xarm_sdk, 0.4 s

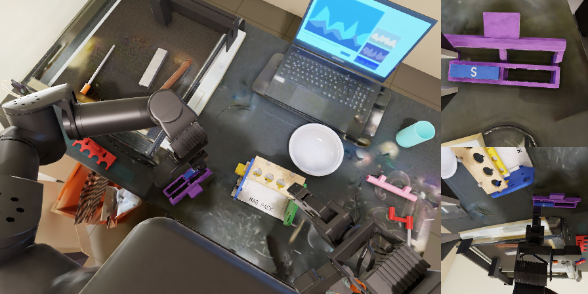R 299 -99 314, 34 69 -64, 15 63 76, 33. L 292 175 61, -3 -4 -100, 29 96 -5, 33. Camera 166 16 899, 24 13 -96, 49 -87 0
right.set_servo_cartesian([299.4, -98.9, 314.3, 129.9, 6.4, 159.4])
right.set_gripper_position(266)
left.set_servo_cartesian([292.4, 175.0, 61.1, -177.2, -0.7, 163.2])
left.set_gripper_position(265)

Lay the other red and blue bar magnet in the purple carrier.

right.set_servo_cartesian([299.6, -98.8, 314.3, 129.8, 6.4, 159.3])
right.set_gripper_position(271)
left.set_servo_cartesian([280.7, 245.4, 131.6, -174.9, -1.3, 179.7])
left.set_gripper_position(271)
